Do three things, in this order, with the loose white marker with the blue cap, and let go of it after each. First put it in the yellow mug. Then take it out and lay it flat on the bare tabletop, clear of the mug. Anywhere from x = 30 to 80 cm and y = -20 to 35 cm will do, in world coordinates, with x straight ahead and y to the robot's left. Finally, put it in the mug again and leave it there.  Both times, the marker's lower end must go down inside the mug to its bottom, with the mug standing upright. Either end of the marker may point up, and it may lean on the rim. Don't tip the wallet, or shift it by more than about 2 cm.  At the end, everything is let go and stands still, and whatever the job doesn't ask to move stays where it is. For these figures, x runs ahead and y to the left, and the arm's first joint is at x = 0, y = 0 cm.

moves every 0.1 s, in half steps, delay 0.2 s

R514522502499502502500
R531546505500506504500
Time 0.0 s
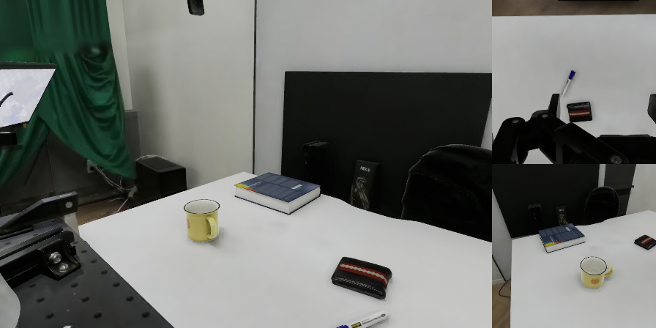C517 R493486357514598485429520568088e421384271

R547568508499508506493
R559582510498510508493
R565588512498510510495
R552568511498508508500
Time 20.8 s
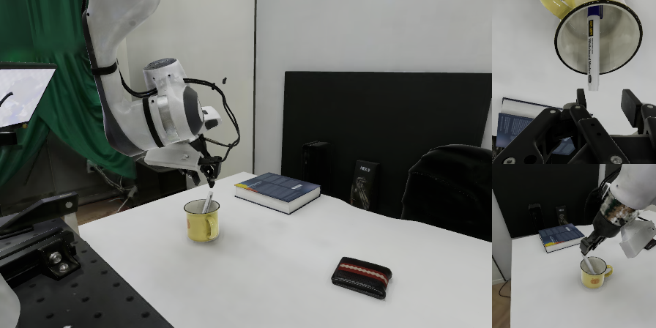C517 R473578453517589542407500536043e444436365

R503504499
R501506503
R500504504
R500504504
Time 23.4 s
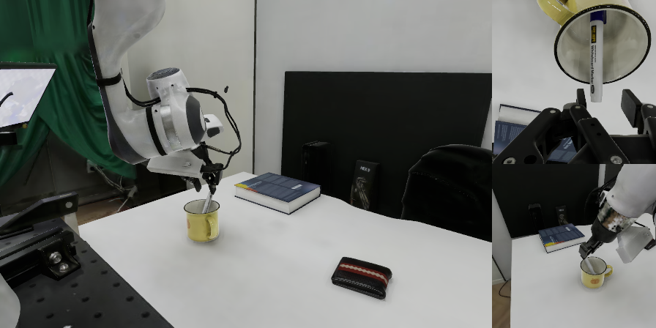C517 R474585455517589542407500537043e446442367

R512520512
R511516509
R507514508
R508510506499506502500
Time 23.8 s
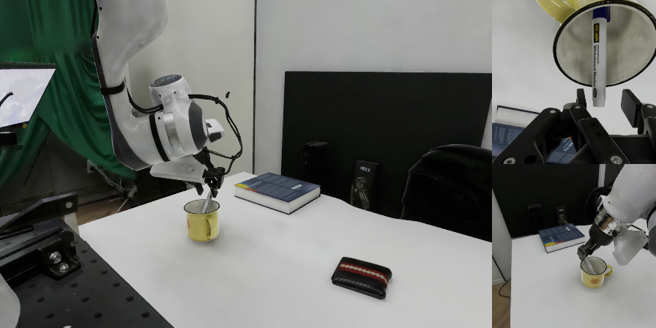C517 R475587457517589543407500536043e446446368

R506508505499506502500
R505506502499506502500
R506504501497506501492
R504504500497504501492
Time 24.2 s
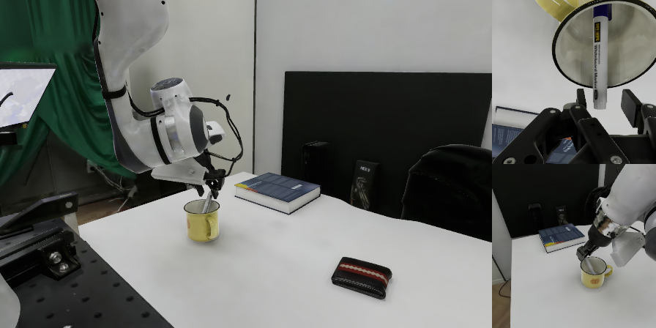C517 R475588457517589543407500537043e446447368

R505502498497504501495
R504502500
hold
hold
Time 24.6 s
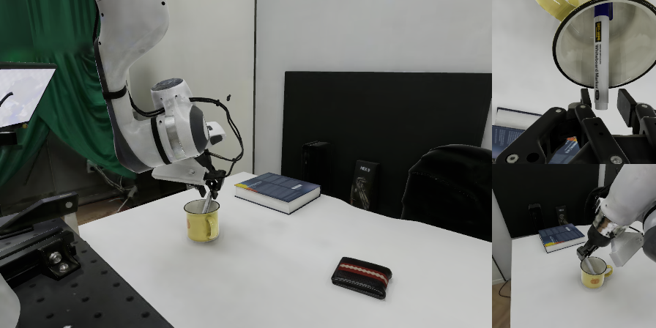C517 R475588457518589542407500538034e446448368

hold
hold
hold
hold
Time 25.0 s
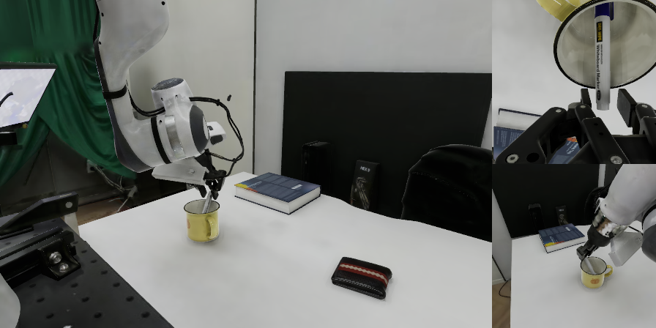C517 R476589457518589542408500539034e446448368

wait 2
R497502501500500500492
R497502501500500500492
R499504502500500500490
hold
R500502500500500500475
R502502501500500500478
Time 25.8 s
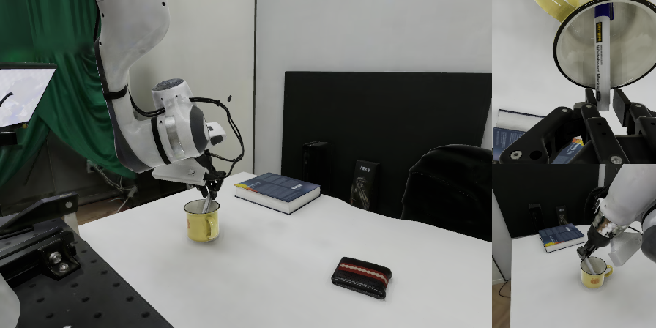C517 R475589458518589542408500539024e446448368

R502500501500500500482
R502500501500500500486
R502500501500500500486
R502500501500500500486
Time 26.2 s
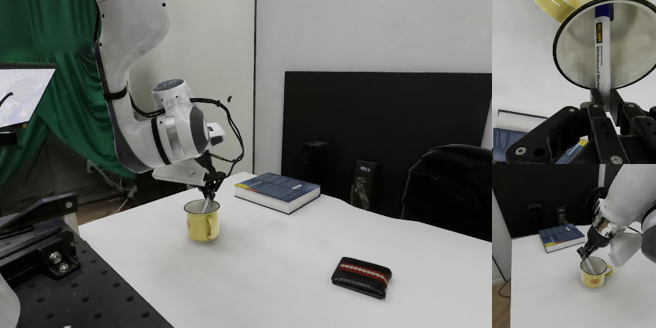C517 R476589458518589542408500539015e447448368

R501484503
R503466503
R508438517492500503490
R512412527484500506490
R518388541473498512490
R524374548464496516490
R531400503459494517490
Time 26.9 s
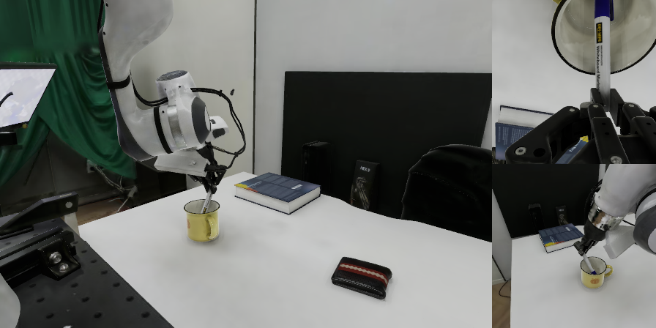C517 R477582462516592536409500541015e452442366

R536436459457492518490
R526488419466492513490
R514522403473492510490
R505538397479494508490
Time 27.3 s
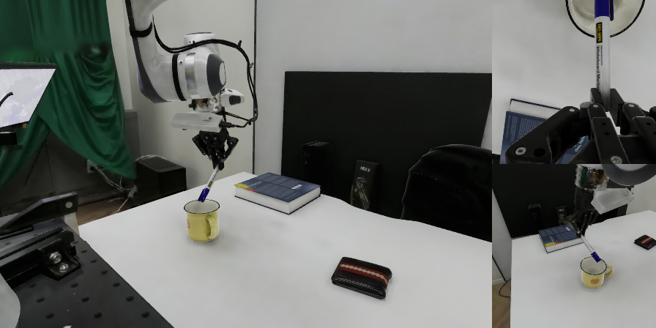C517 R483569461506599516409499541015e463434362

R495530414485494504490
R497526415485494504490
R500522410485494504490
R505524399484494506490
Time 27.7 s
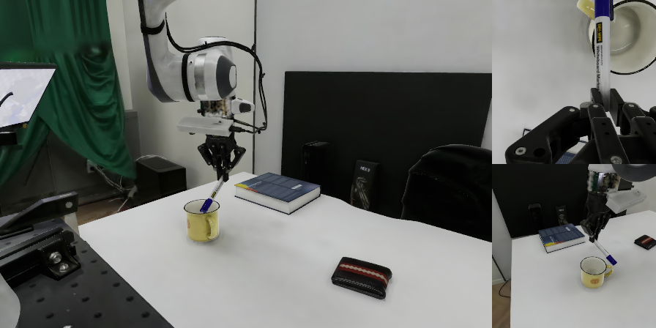C517 R485576450503600507409499541015e468433360

R504514414487496505490
R505512412487496505490
R503512407484496506490
R504516396481494507490
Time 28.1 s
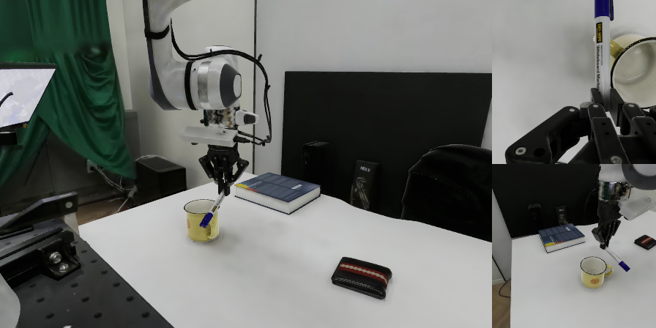C517 R487581439500600501409499541015e471433359

R501508412487496505490
R503510411487496505490
R503512407486496507490
R505516399484496506490
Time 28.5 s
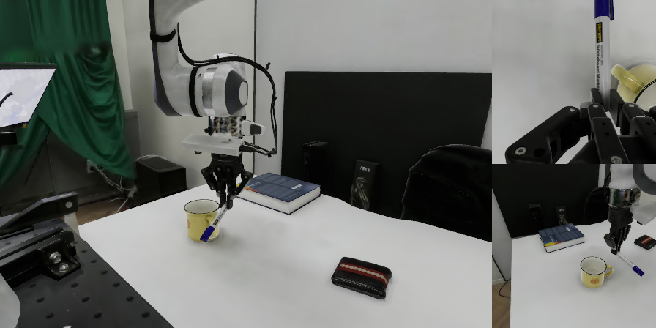C517 R489586428497600494409500541015e474433358

R502510415487496505490
R503516416486496507490
R502522413484496506490
R506532406481496507490
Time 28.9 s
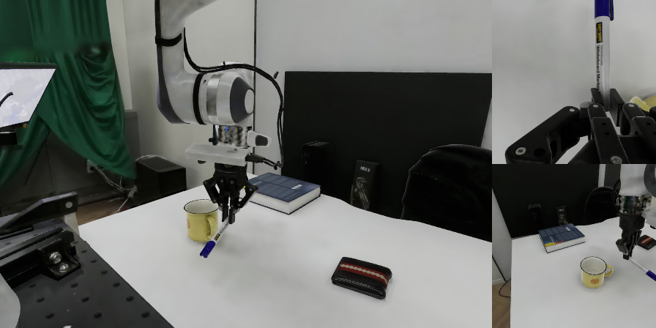C517 R490590417494599487409500540015e477433357

R503528422486496507490
R503544435483496508490
R502554448481496507490
R501560459481496507490
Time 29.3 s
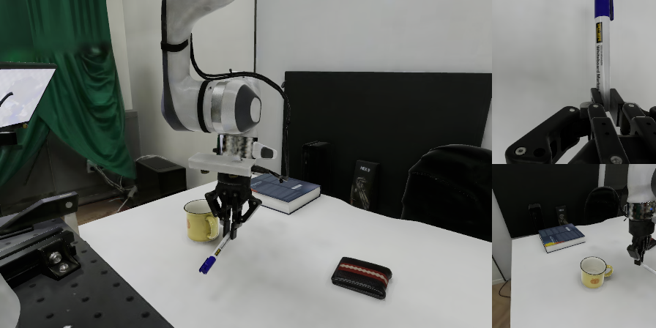C517 R491595406490597479408500540015e479435356

R503550475487496505490
R504548486489496504490
R506542492492498503490
R504538495492498503490
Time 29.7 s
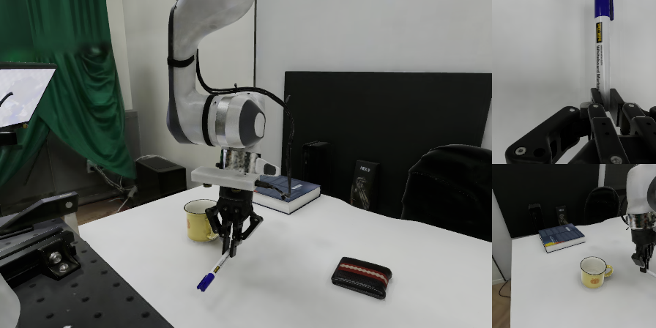C517 R491601401488595472408500540015e481440357

R504536495492498503490
R504526495495496502490
R503522497
R502520496
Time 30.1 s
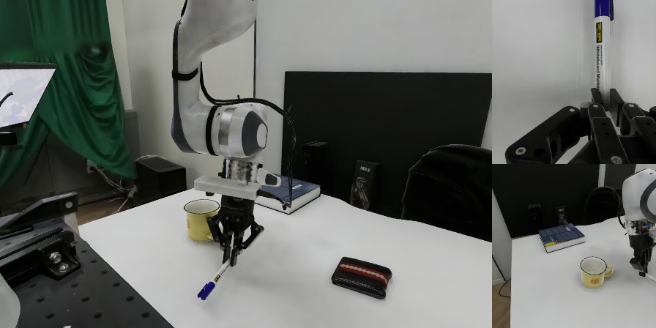C517 R491607401486594469408500540015e482446358

R502520495496498500490
R501518494
R501518494
R500516496
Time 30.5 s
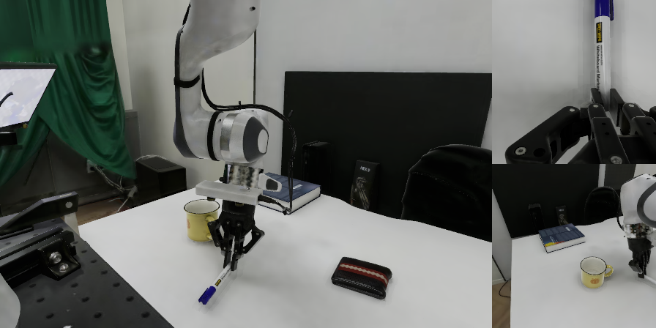C517 R491609401486594468408500540015e482449359

R500512496
R501508494
R501504494
R501502494
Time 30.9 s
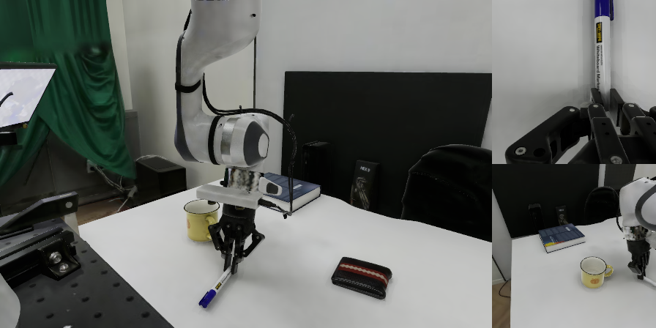C517 R492611401485594468408499540015e482451359

R501500494
R499500493
R501500494
R500500496
hold
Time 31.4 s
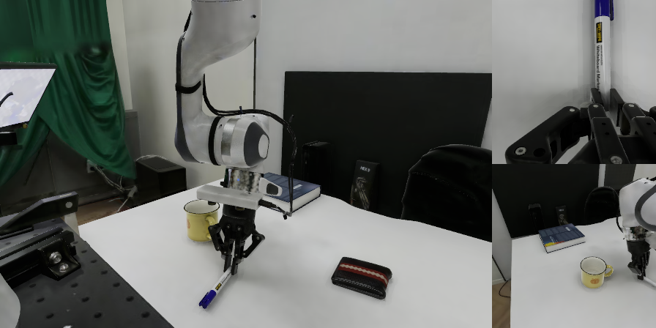C517 R491611401485593467408499540015e482452359

hold
hold
hold
hold
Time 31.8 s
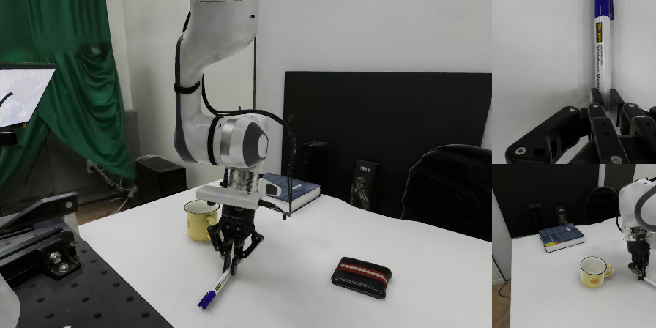C517 R491611401486593467408500539015e481452359

hold
hold
R500498500502500501528
R500498500502500501528
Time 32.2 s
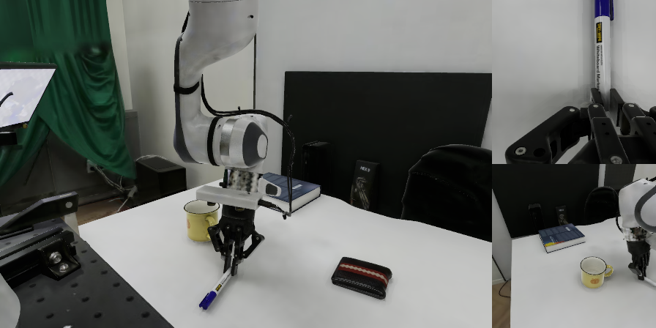C517 R492611401486593466408500539015e481452360

R500498500502500501527
R500496500500500500517
R502476505500500500507
R504458511
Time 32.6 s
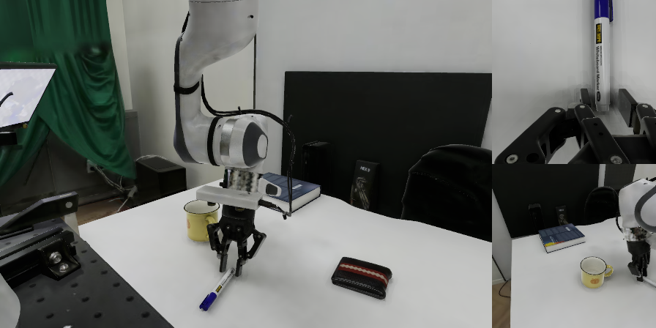C517 R492611401486593466408500539043e481451360

R502444505
R496436494
R490442484
R487450476
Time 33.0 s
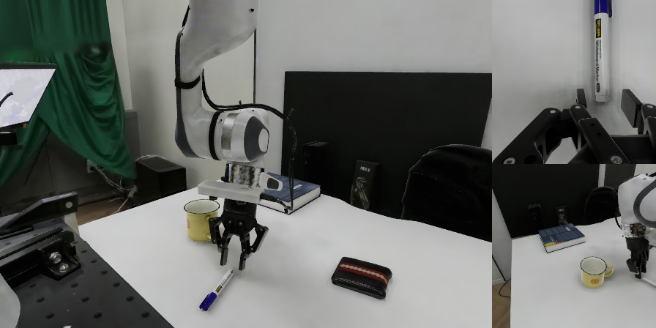C517 R493607403487594467408501539043e481448359

R487462476
R488470479
R490478484
R492484490
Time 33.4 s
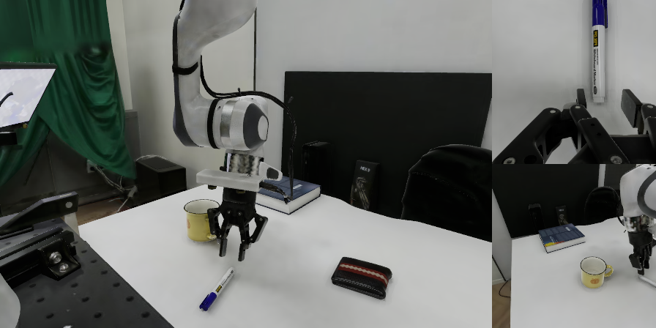C517 R492602401487593467408501538043e480443358

R494488493
R494490493
R494490493
R495490496
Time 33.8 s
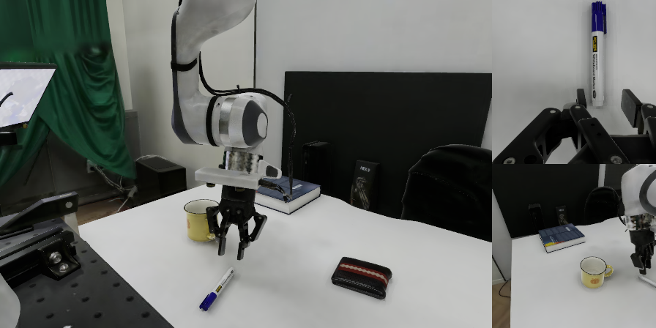C517 R492601400487593466408501538043e480442358

R495490496
R496492498
R496496498
hold
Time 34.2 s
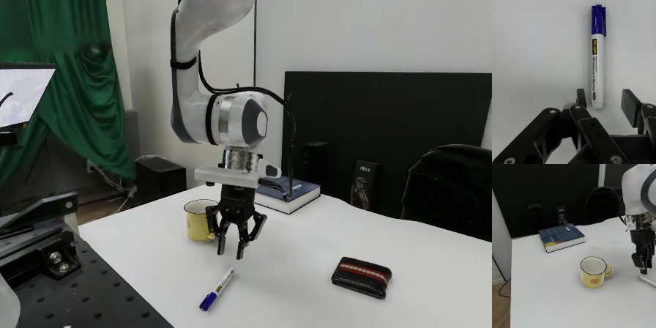C517 R491600400487593466408501538043e480441358

hold
hold
hold
hold
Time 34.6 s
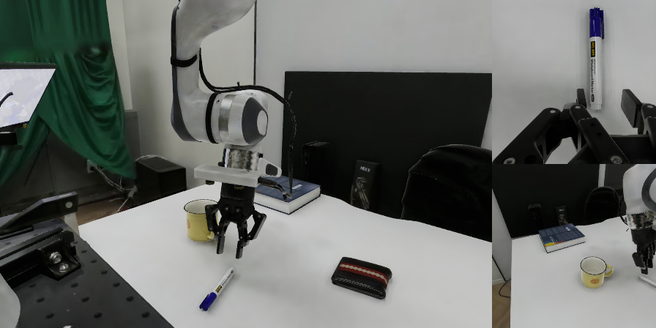C517 R491599399486593466408500539043e481441358

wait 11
R504522506
R505536509
R504540511
R505546509
R505544509
R504542506
